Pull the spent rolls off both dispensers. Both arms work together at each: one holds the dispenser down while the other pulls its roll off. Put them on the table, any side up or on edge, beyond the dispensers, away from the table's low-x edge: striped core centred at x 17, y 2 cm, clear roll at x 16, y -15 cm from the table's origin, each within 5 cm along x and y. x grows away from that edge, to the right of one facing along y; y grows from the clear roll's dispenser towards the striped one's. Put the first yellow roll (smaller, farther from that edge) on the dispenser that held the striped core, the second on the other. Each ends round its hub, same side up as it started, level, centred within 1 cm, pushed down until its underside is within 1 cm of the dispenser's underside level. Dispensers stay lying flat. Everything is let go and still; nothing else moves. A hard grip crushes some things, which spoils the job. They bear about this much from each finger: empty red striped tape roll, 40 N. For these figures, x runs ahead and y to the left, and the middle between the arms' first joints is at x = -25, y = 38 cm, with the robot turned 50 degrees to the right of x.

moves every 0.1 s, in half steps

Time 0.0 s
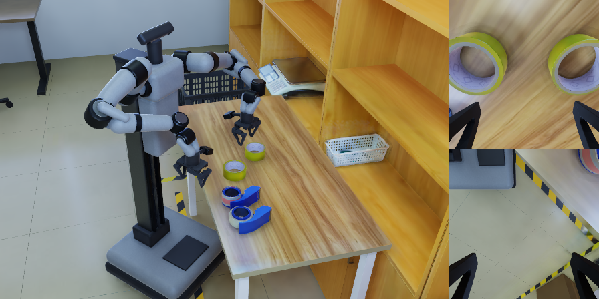C534 R469780604497600503583504444089e396693585 L523779674500600497555503583089e506722758

R519502489504504499460
R540502480509508496460 L499498496
R559506473513512494460 L499498496
R560512481517512496460
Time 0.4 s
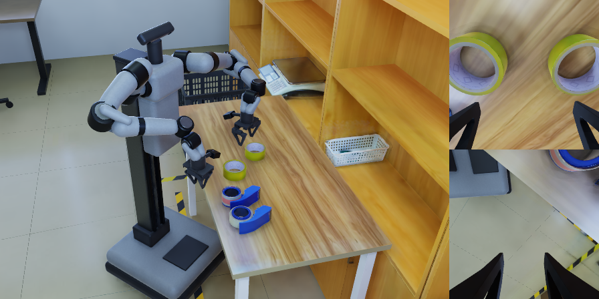C534 R477781597500600508578505437030e400696583 L523779674500600497555503583089e506722758

R560512481515510497462e539522493
R563510482517510496479e540520495
R569504477516512494500
R575498471513512491500
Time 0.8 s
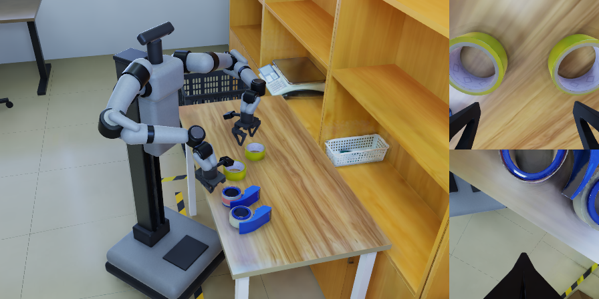C534 R488783591503599516572509431000e407700582 L523779674500600497555503583089e506722758

R542500491511506495500
R537510497513506498500
R553510489515508497500
R570508475516512494500
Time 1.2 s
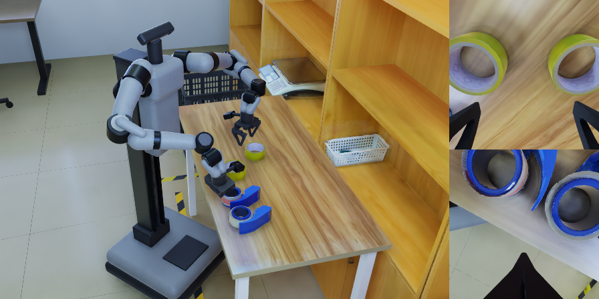C534 R499784585508597523566512426000e414706582 L523779674500600497555503583089e506722758

R572504478517512493500
R569508480517512493500
R567510481517512493500
R543506495511504495500
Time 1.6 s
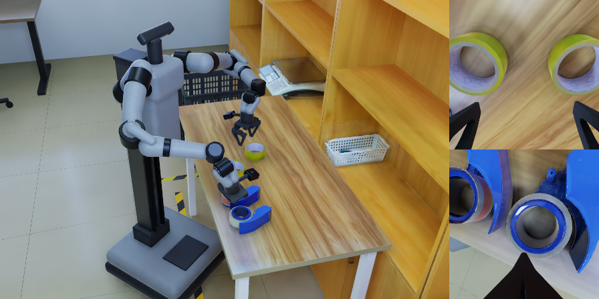C534 R512785579515594531559517421000e423712583 L523779674499600497555503583089e506722758

R540504495509504496500
R546502486509506496500
R550502481508508494500
R543500493508504494500
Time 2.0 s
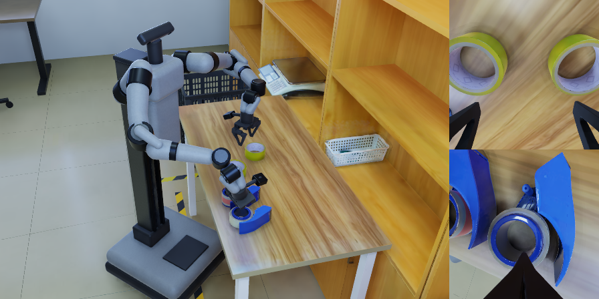C534 R519787575519591536554520419000e430715585 L523779674499600497555503583089e506722758

R534500496508502497500
R525500495506502498500
R524496496
R522494497502500496500
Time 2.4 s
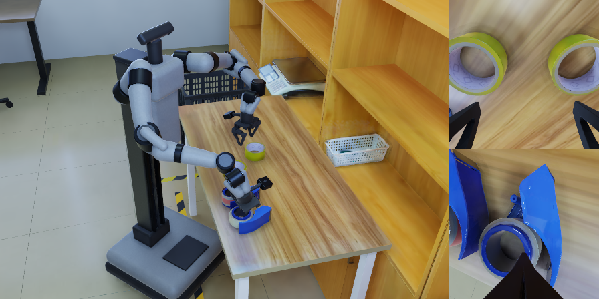C534 R523788574520590539552524418000e434717587 L523779674499600497555503583089e506722758

R519496499502500496500
R517494496502500496500
R514494495503500498500
R515494497
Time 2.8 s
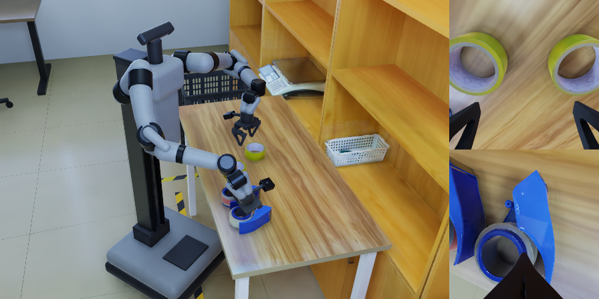C534 R525789573521589540551525418000e437718588 L523779674499600497555503583089e506722758

R516494499501500497500
R514492500
R511490498
R508492497
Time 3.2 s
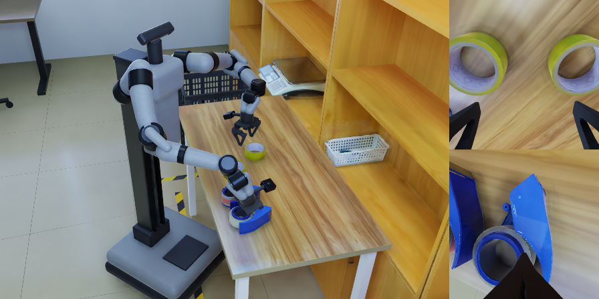C534 R526789573522589541550525417000e438718589 L523779674499600497555503583089e506722758

R508490497
R508490497
R506492498
R503496501
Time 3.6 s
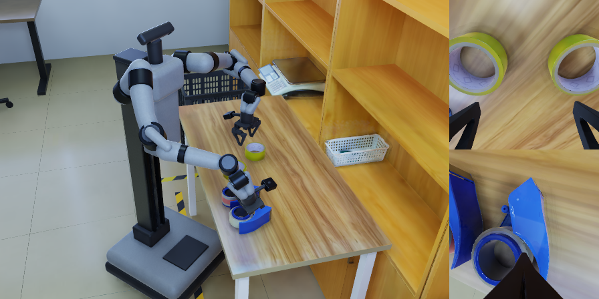C534 R527788573523589540551524418000e438718589 L523779674499600497555503583089e506722758

hold
hold
L504500492497500499500e501502497
L515500476491498501500e505510489
L529502447481494501500e509520474
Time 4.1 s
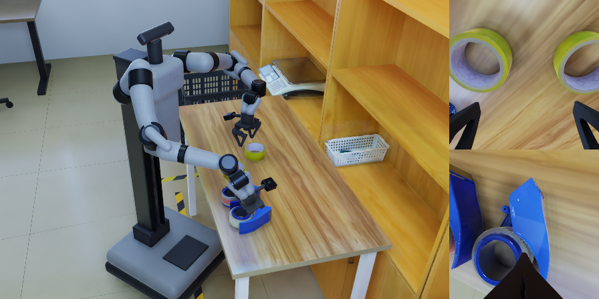C534 R527788573523589540551524418000e438718589 L524779671499600492554507584089e507723756

L543502420476494500500e518526459
L542500394469498501500e525530440
L538496371467504501500e530528422
L525494351467510498500e534522404
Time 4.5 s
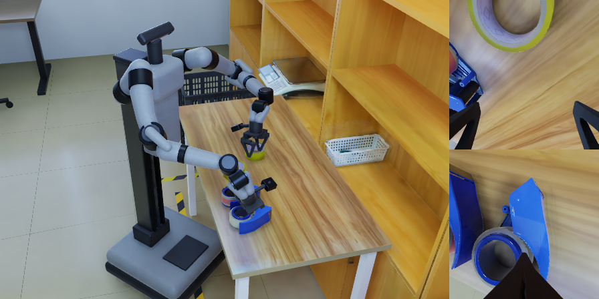C534 R527788573523589540551524418000e438718589 L532782650498596473553524581089e511728744

L503490336469520497500e536510389
L480488328474528493500e536494374
L461486331481536489500e529478364
L442486339486544483500e521464360
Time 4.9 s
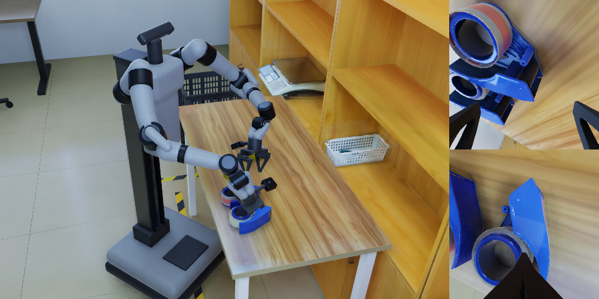C534 R527788573523589540551524418000e438718589 L527784618495591460569532564089e517727720

L435488358493548478500e511450362
L434492381498548475500e499442370
L443492405503546472500e489438384
L456494428504542471500e481440400
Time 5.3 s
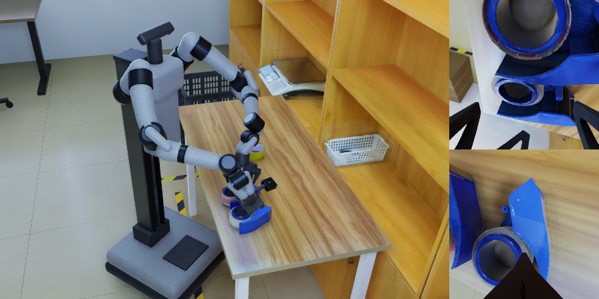C534 R527788573523589540551524418000e438718589 L514785596498592461591518538089e517718696

L471494447507536474500e478448421
L481494465505526479500e480460441
L492494481504514485500e488474467
L497496492503506493500e494488487
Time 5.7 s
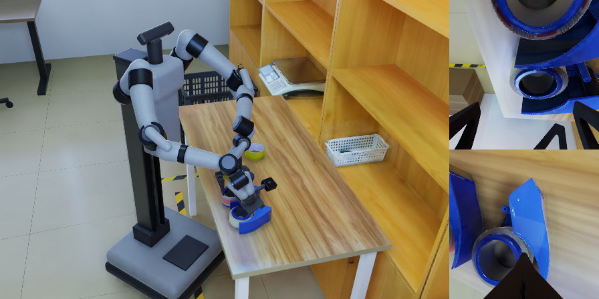C534 R527788573523589540551524418000e438718589 L510784589503593464597506523089e513711685

L506500498
L507502503
L505500504
L504500502
L504500502
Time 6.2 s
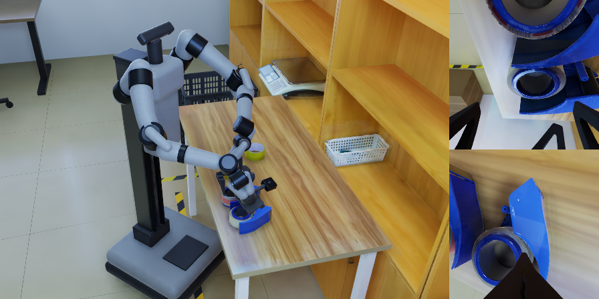C534 R527788573523589540551524418000e438718589 L511784590503593465597505523089e513711684

L504500502
hold
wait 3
R513510513499502496500 L509524492
R527520523497502495500 L517548482
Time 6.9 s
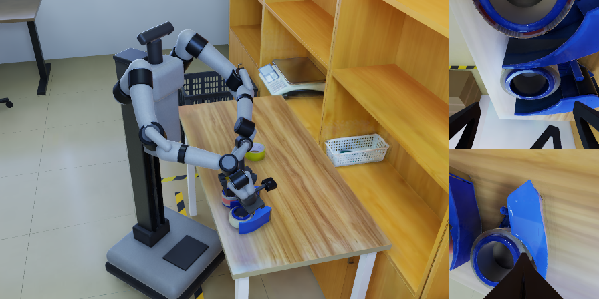C534 R529788573524589539552522417000e439718589 L514786589505594465597503523089e512711683

R537524533497502492500 L506556484
R536532539497502492500 L491548487
R516532520 L490538482
R504524507 L495538486
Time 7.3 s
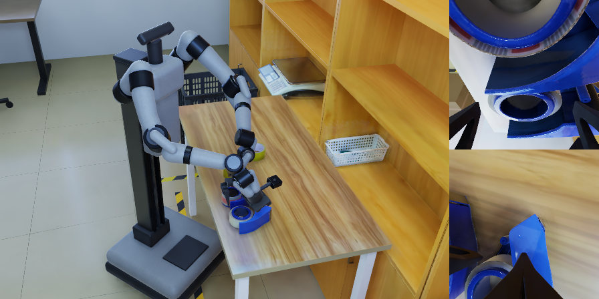C534 R535792579528588538553519417000e441722591 L515796587504594466597504523089e509716679

R498518497 L494536487498496501500
R494518494 L495530486497494502500
R493520500 L497522481497490502500
R490522499 L501518480498488501500
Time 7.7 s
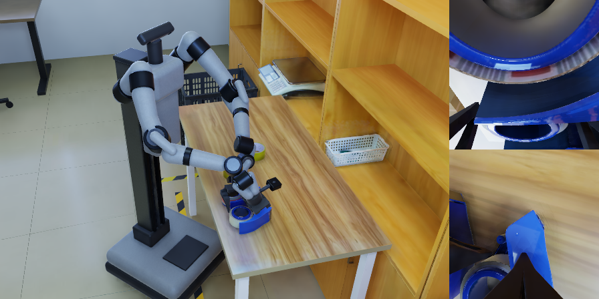C534 R534794579528588537552518417000e441723592 L515802586505594466596505528089e507719676

R490524499 L500508476497486499500
R487530502 L502502474497486499500
R484532501 L502502484498490501500
R479536502 L500502493
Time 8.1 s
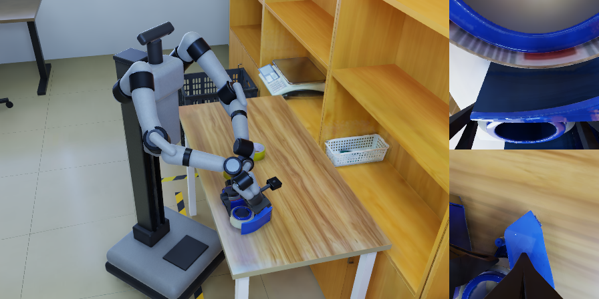C534 R535794579531588537554516417000e441724592 L516802583508594466594504534089e505719673

R478536500 L498500497498498501489
R478534500502504506500 L498500497498498501489
R477534501502504506500 L499498496497498499492
R477534501502504506500 L498498494497498499492
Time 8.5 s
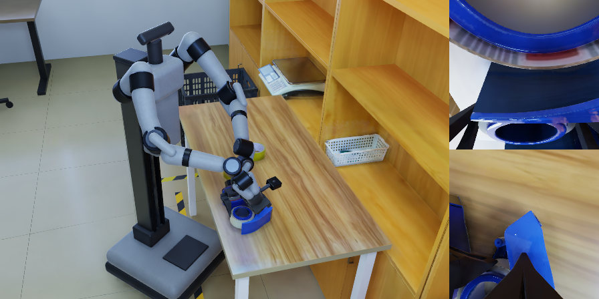C534 R536794579531588537554515417000e440724591 L516802582508594466594504534087e505719673

R477534501503504508500 L499496496498500501492
R477534501503504508500 L498490497
R478534503503504508500 L499484498
R477534501503504508500 L499480498
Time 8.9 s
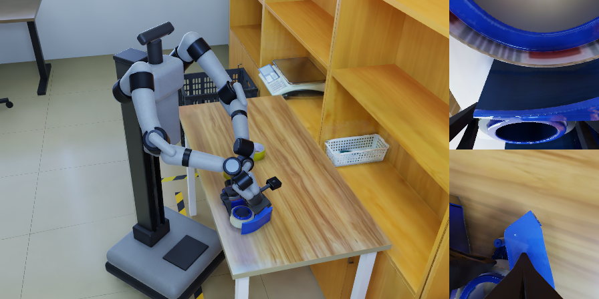C534 R536794579531588537554515417000e440724591 L515802583507594466594505535087e505719674

R481526501503504508500 L501466497
R484520501502504506500 L502452496
R487514502502504506500 L505436497
R489510502503504508500 L509426496
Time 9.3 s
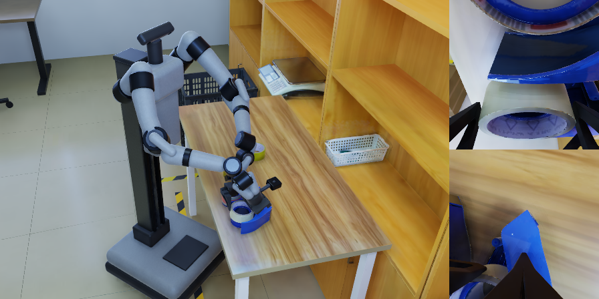C534 R535794579531588537553516417000e440723591 L515793582507594465594506535087e508716676

R487478485503502505500 L515420512
R480450467 L522424529
R468432445 L552416542
R456422428499506503500 L572412553500498493490
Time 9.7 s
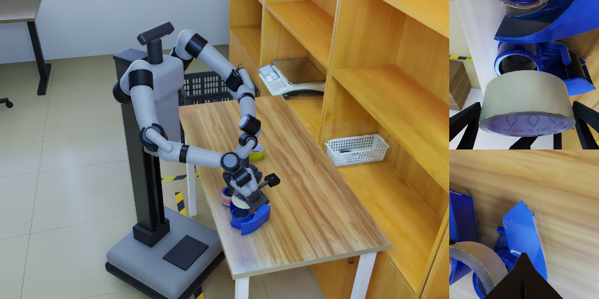C534 R531785573528588538553519418000e438719589 L519778587506593464594507534087e512709682

R470454452 L551448540
R490482482 L518484517
R501500504 L494502502
R501504509 L491502501
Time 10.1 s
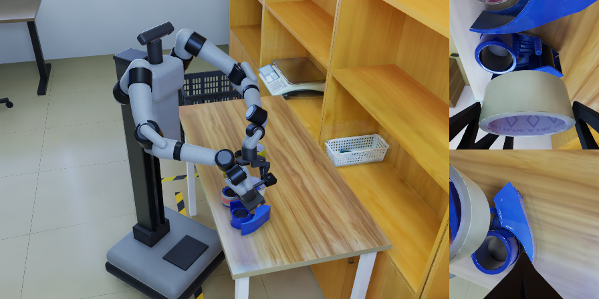C534 R528780566529589536551517416000e435715587 L525773591509593464593505536087e515705686

R498504508 L494502502
R497504507 L495502503
R498504504 L495502503
L496500501
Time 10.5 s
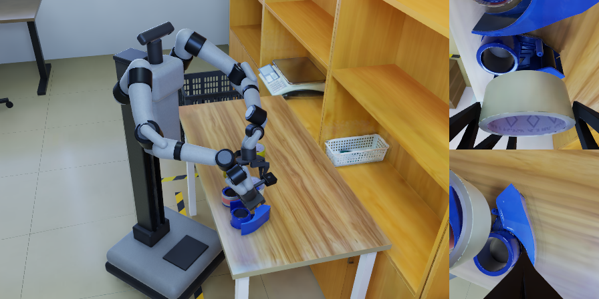C534 R528780567529588536551518416000e435715587 L525773591508593465594505535087e515705686

hold
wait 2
L521506495497492499490e499504498
L571524481488478496490e498514497
L634546473476462490490e496526493
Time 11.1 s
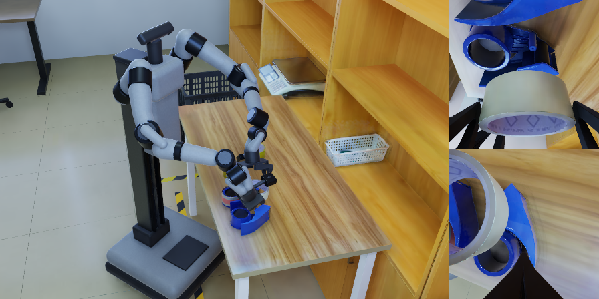C534 R528780567529588537551518416000e435715587 L533776588514591460590505543087e514707685

L671560486470454484490e496534493
L673564509472458480490e495538496
L640554521479472480490e494534494
L581532513486486486490e496522493
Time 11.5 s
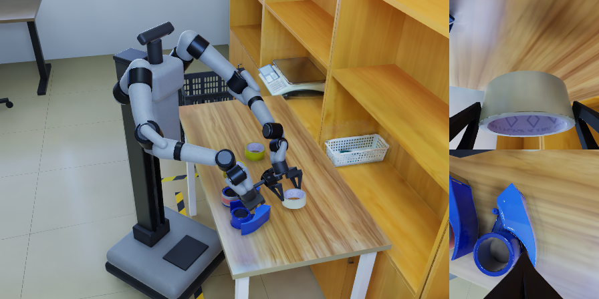C534 R528780567529588537551518416000e435715587 L565788592537581454577501564087e514713685

L525510498492496496490e497508495
L499494488
L498492489
L503494498
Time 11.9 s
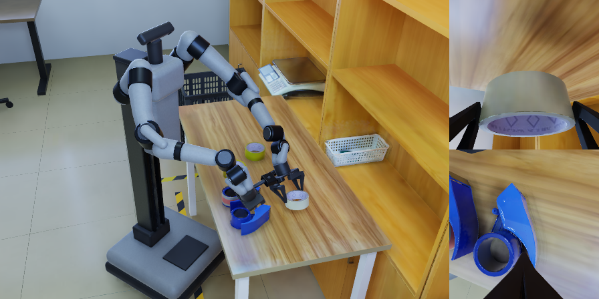C534 R528780567529588537551518416000e435715587 L566789591538579452576502565087e513714684

L503496498
L503494498
L503496498
L503496498
L503496498
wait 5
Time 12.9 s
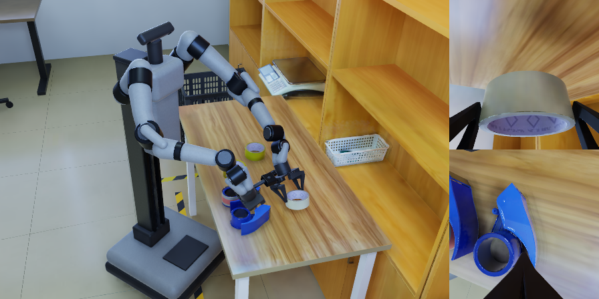C534 R528780567529588537551518416000e435715587 L567789591538579452576502565087e513715685

hold
L500522500493500493490
L500542500487500487490
L494568509488500489490
L498578518489498491490
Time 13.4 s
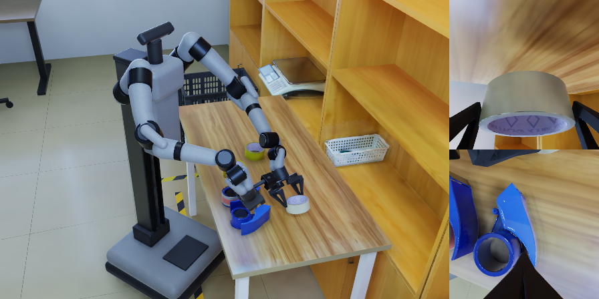C534 R528780567529588537551518416000e435715587 L567794588545569444577503564087e513720686

L499558513494498494490
L496544508
L499530506502500499514
L492518496
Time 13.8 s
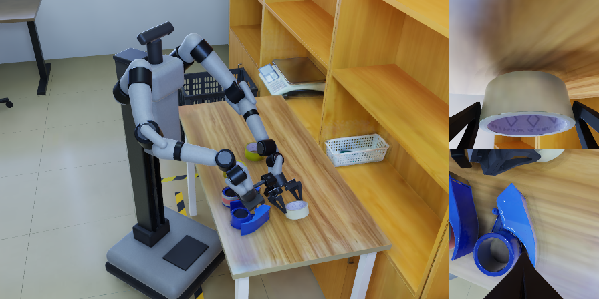C534 R528780567529588537551518416000e435715587 L567802590547567443577501564088e511725686

L494512499
L498510504e497490488
L495502511503500505500e502482496
L493490512507500507500
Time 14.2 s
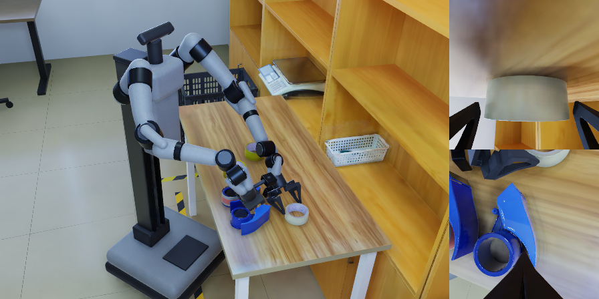C534 R528780567529588537551518416000e435715587 L566802590545569443577503564089e511723684

L499468510512500511500
L505462514519498514500
L504454517523498516500
L500444514522500519500
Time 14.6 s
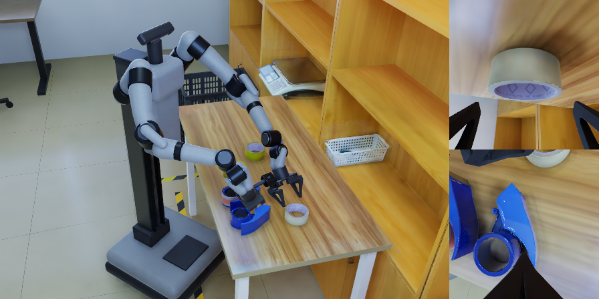C534 R528780567529588537551518416000e435715587 L566794592537580452576503564089e513715684

L481436525520500515500
L459430535516500513500
L472462531512500507500
L509494528507498500500
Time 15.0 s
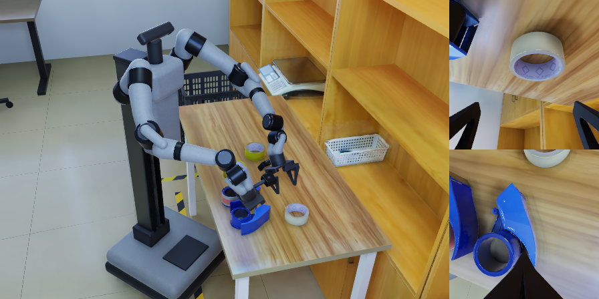C534 R528780567529588537551518416000e435715587 L559781594531585457577504564089e515706687

L510514522
L501516516
L499514513
L499514513
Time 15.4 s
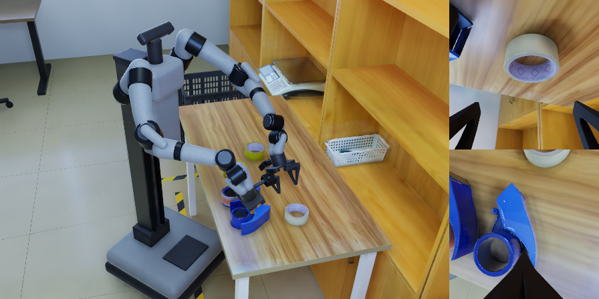C534 R528780567529588537551518416000e435715587 L560782595531585458577504564089e515706688

L499510510
L502506506
L502502503
hold
